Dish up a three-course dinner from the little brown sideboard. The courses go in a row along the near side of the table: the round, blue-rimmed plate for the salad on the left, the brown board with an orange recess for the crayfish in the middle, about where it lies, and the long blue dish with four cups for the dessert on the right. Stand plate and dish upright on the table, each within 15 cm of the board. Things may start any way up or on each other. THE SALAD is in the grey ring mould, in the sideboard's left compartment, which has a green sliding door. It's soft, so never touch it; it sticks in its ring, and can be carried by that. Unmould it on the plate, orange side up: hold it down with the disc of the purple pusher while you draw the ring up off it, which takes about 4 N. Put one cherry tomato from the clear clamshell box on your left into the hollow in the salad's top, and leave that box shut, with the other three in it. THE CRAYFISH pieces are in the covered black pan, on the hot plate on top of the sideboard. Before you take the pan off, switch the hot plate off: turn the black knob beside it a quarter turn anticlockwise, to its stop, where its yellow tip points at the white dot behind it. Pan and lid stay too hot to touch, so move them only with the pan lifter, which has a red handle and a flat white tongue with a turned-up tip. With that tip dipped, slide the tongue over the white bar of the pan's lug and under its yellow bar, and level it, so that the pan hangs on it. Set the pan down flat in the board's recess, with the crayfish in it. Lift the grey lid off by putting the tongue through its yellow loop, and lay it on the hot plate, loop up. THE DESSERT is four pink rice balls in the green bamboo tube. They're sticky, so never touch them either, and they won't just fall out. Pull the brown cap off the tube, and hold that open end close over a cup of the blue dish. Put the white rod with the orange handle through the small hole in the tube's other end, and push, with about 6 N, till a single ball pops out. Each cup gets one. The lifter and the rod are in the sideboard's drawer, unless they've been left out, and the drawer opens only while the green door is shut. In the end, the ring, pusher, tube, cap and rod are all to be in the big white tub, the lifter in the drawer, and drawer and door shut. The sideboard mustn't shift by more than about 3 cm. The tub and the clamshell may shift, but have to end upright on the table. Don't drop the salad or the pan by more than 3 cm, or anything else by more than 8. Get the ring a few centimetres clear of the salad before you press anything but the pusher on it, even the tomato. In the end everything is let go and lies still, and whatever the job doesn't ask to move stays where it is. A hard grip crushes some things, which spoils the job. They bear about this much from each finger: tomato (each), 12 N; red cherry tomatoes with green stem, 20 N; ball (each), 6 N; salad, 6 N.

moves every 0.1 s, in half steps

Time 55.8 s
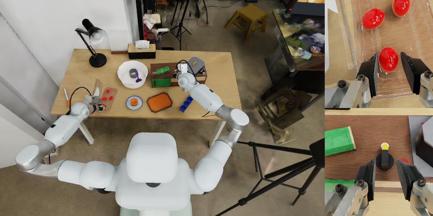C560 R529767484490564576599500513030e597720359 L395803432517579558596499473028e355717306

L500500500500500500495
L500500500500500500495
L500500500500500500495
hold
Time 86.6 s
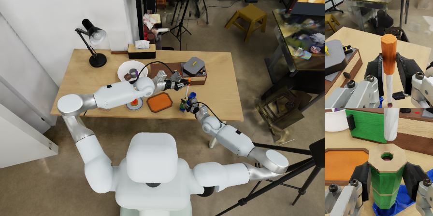C560 R539773431457537582589500546038e632722305 L541724429581540542546500411016e398685361

R507498484 L512516476509500506490
R506500487 L517520469509502506490
R501502494 L515520473507502507490
L507512484
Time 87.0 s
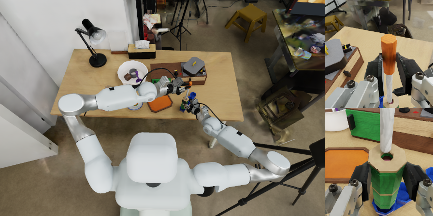C560 R540772430457537582589500546038e632721303 L543727424580541544546507411016e399684361

L504504491
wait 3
L504500499
L506500501
L504502501
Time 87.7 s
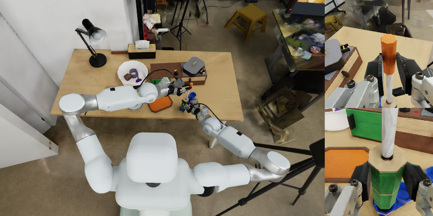C560 R540772430457537582589500546038e632721303 L544728423580541544545508411016e399684361

L500504502
L498506502
L498508502
L498514502
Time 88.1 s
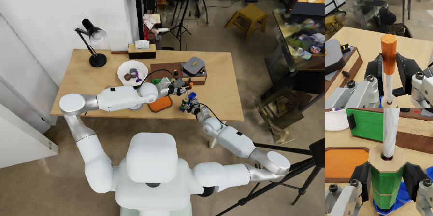C560 R540772430457537582589500546038e632721303 L544728424580541544545508411016e399684362

L498518502
L500514500
L500506500
hold
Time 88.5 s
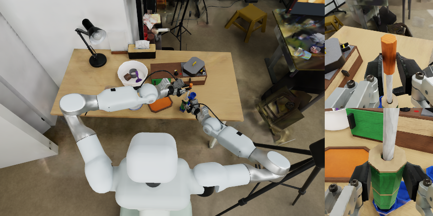C560 R540773429457538582589500546038e632721303 L544730424580541544545508411017e399685362

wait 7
L500512500
L500524502
L498532502
L498532500
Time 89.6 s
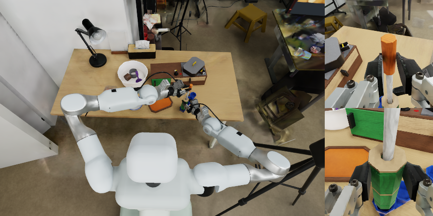C560 R540773429457538582589500546038e632721303 L544733424580540545545508411016e400687363

L496538501
L496540499
L498522498
L500506498e496512503
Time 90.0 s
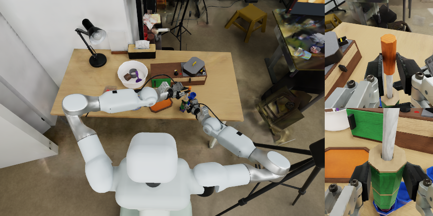C560 R540772430457537582589500546038e632721303 L544738425580541544546508411016e400689363

L500502498e496510503
hold
R517500525 L516502521
R533500549 L532502545
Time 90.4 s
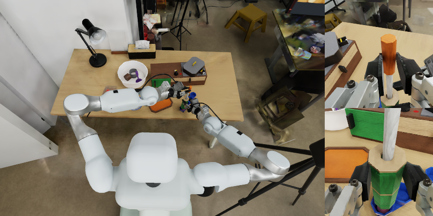C560 R542773432457538582589500546038e632721304 L546738427580541544545508411016e402690365

R540496554 L536498552
R535494547 L531496545
R521496527 L517498525
R508498513 L506498509e505512505
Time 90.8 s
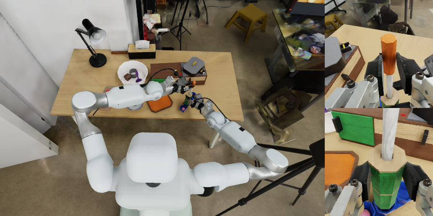C560 R547773439457538582589500546038e631722306 L551738434580541544546508411017e408691368

Le496512503
hold
hold
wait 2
L500514500
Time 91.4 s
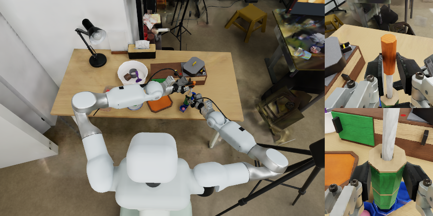C560 R547773439457538582589500546038e631722306 L551738434580541545546508411017e408692368

L500528500
L498538500
R498496498 L496544501
R498496498 L496532501
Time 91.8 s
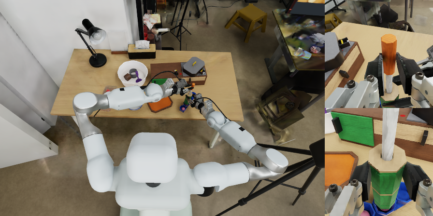C560 R547772440457537582589500546038e631722306 L550744435580541544546508411016e408695369

L500510500
hold
hold
R518500523 L518502523
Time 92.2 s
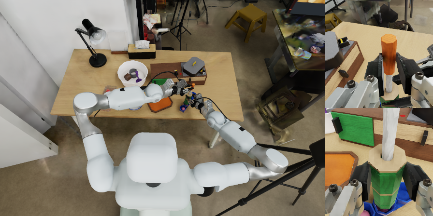C560 R547772440457538582589500546038e631722307 L551744435580541544545508411016e409695370

R535500547 L535502547
R540498552 L536500552e544522520
R534498545 L529498546e537526516
R519498527 L515500528
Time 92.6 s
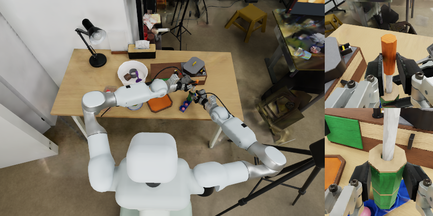C560 R554773448457538582589501546038e630723309 L557744443580541544545508411016e416698373

R508498513 L504500513
L498500502
hold
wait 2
L498514502
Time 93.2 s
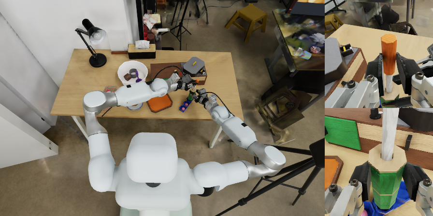C560 R554773449457538582589501546038e630723310 L558744444580541544545508411016e417699373

L498528502
L498536502
L496542503
L498524500e498522502
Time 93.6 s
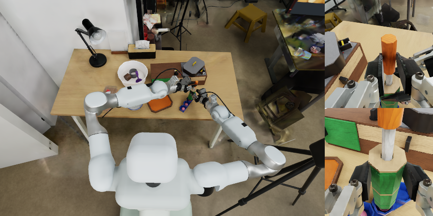C560 R554772449457537582589500546038e630723310 L557750445579541545546508411016e417702373

L500506500e498514500
hold
hold
R516502521 L516502521
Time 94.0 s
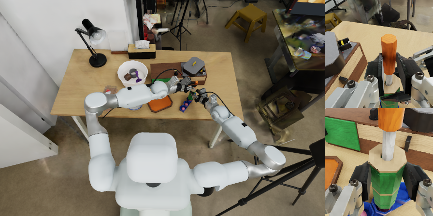C560 R555772450457537582589500546038e630723311 L558751445580541544545508411016e418703374

R532502545 L532502545
R538500552 L536498552
R533498547 L531496547
R517498527 L517498527e523518506
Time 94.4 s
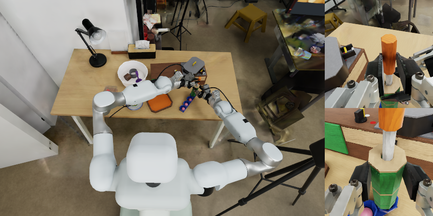C560 R561773458457537582589500546038e629725314 L564751454579542544545508411016e426704376

R508498509 L506498511e507516503
hold
hold
hold
L498514502
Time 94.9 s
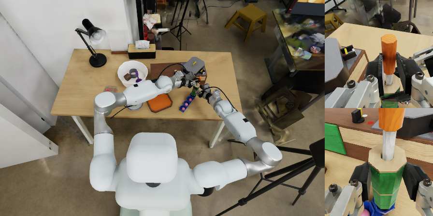C560 R561773459458538582589500546038e629725315 L564751454580541544545508411016e427707376

L498530502
L496544503
R496498501 L494550503
R500500502 L498528502500500500517e500528500
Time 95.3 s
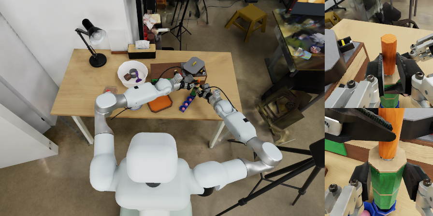C560 R561772459457537582589500546038e629725315 L564759455579542544545508411017e427710376

R502504500 L502506500500500500517e500518500
R502504500 L502498500500500498514
R502504500 L500494502502500500505
R502504500 L501496504
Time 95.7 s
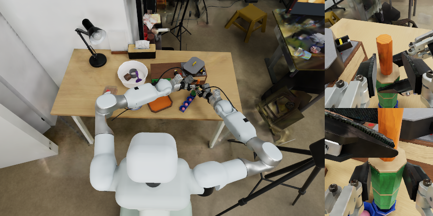C560 R561772459457537582589500546038e629725315 L564759454580541544545507411032e427712376

R500504500 L499496504
L498496502
hold
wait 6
L482488489500498500526
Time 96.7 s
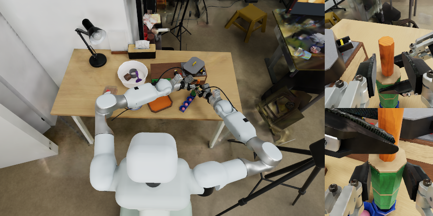C560 R561772459457537582589500546038e628725315 L563759454579541545546508411036e426711376

L462476478500498500526
L450476468500502498518
L447484463500502498505
R498476498 L445512465e433520480
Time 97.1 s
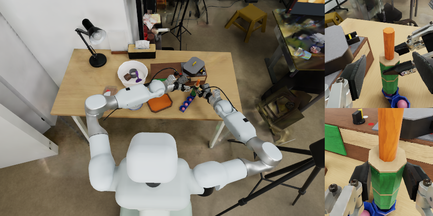C560 R561772459457538582589501546038e629725315 L552755450579540546546508412057e414710373

R495452497 L447530465499502496500e437534479
R476440490 L447552465497502494500
R460446481 L445556467
R435460465 L459548473498502498500
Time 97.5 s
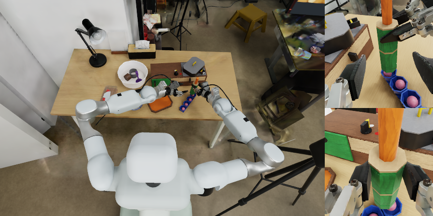C560 R556764456458538582589501545038e629723314 L541762445581538545546507412058e403715369

R423462459 L467538477
R430470464 L485522486
R444474470 L497514492e493516495
R471482485 L503506495e498514498
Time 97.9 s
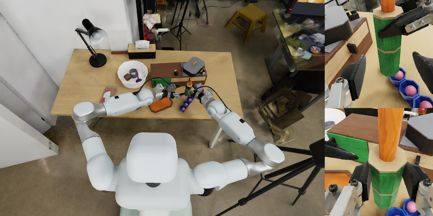C560 R545760450458538582589500546038e629723314 L538765443581538545546507411058e400717367

R485488495e498510500 L501506496
R498494500e500510498 L499504496
R500496500 L499504496
L502504498
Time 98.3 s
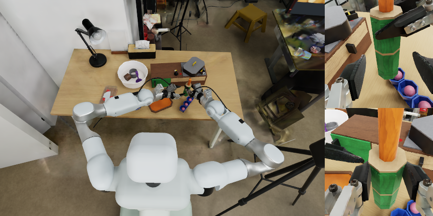C560 R544759449457538582589501546038e629724314 L538765443581538545546507411058e400718367

R500494502
hold
hold
hold
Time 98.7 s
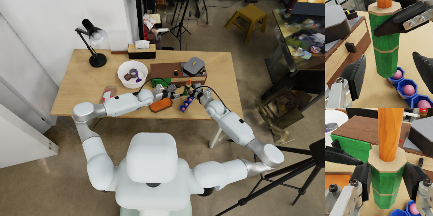C560 R544758450457537582589500546038e629724314 L538766443581538544546506411058e400718367

hold
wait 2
L516506509
L532512519502502500500
L543518523
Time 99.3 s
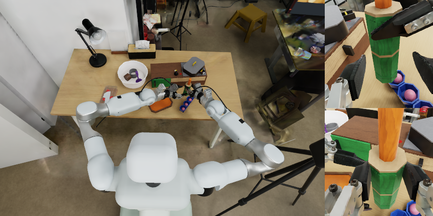C560 R544758450457537582589500546038e629724314 L543767445582538544545507411058e404719369

L540520529
L531518523
L522512518
L510506510500500500460
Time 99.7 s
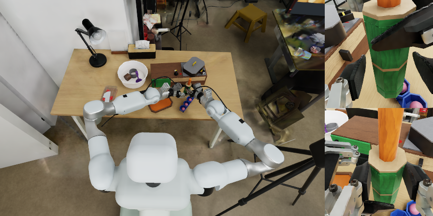C560 R544758450457537582589500546038e629724314 L548770449582538544545507411053e410721371

L505502503500500500460
L498502502500500500460
L500500500500500500463
L500500500500500500463
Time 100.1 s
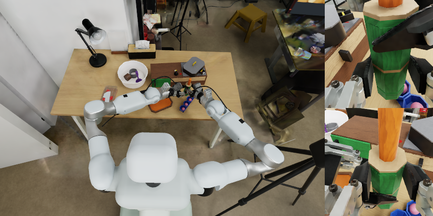C560 R544758450457537582589500546038e629724314 L549770449581538544545507411038e411721372

L500500500500500500463
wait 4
R500500500500500500516
R500500500500500500516
R500500500500500500515
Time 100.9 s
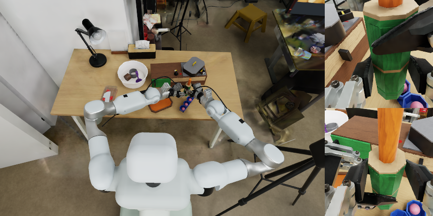C560 R544758450457537582589500546050e629724314 L548771449581538544545507411038e411721372

R500502498500500500505
R500502498
R500502500
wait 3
R512490476
R524480453
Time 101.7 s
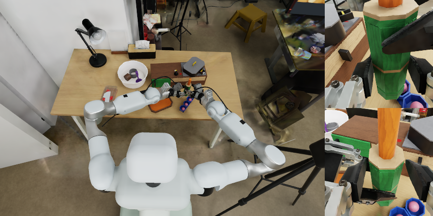C560 R546757447458538582589500546053e630723311 L548771449581538544545507411038e411721372

R527476448
R520480456502502500500
R515498481502506500492 L478478512491486494490
R511516506500510502492 L454456525481474485490
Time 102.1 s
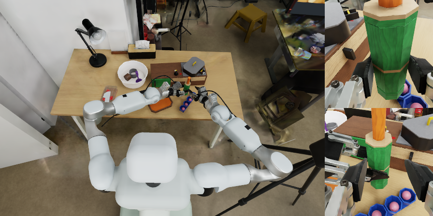C560 R551755441460537584590499543049e632720304 L546768451580538547551501414038e409722371

R509546541500516502484 L427432535471460477490
R510568567500524500484 L414422542464452472490
R511588585500528500488 L406424543462450470490
R513592593500530502494 L399434549462450470490e463534474
